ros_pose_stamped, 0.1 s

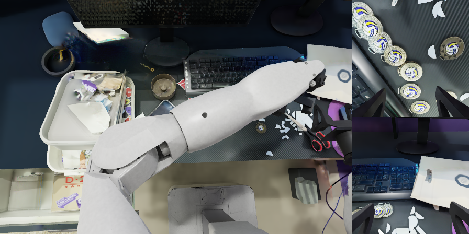R 451 -250 135, 94 -1 -33, -1 -100 0, 89. L 494 -86 67, 0 -1 -100, -90 43 -1, 59. Camera 302 230 714, 23 -4 -97, -4 -100 3
right_pose: {position: {x: 0.4509, y: -0.2504, z: 0.1352}, orientation: {x: 0.815, y: -0.006, z: 0.579, w: 0.001}}
right_gripper: {position: 0.0892}
left_pose: {position: {x: 0.4942, y: -0.0864, z: 0.0670}, orientation: {x: 0.532, y: -0.847, z: 0.006, w: 0.003}}
left_gripper: {position: 0.0589}

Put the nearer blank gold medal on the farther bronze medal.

right_pose: {position: {x: 0.4499, y: -0.2504, z: 0.1332}, orientation: {x: 0.815, y: -0.006, z: 0.579, w: 0.001}}
left_pose: {position: {x: 0.4932, y: -0.0856, z: 0.0659}, orientation: {x: 0.534, y: -0.846, z: 0.004, w: -0.001}}
left_gripper: {position: 0.0600}
